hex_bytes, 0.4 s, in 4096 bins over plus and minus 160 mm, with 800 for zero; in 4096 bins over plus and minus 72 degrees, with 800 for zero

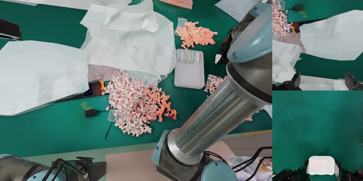R 472 745 478, 1 100 0, -25 0 -97, 54. L -316 339 267, -4 88 48, -100 -1 -6, 88. Camera 771, 3 93 36, 100 -4 0

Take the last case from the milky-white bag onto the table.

80080080080080080035A800800800800800800000
